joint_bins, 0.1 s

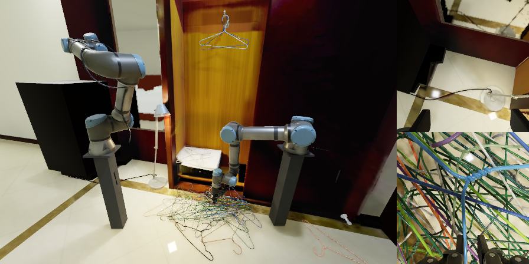R joints -209 10 84 -185 270 -165, 118 -139 98, -2 1 -100, -72 69 2, 18. L joints -45 -55 -109 -85 71 41, 380 710 1082, 49 0 -87, 1 -100 0, 88. Camera -946 46 1149, 93 -3 -35, -3 -100 1

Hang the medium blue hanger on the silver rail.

128 128 128 128 128 128 52 128 128 128 128 128 128 255
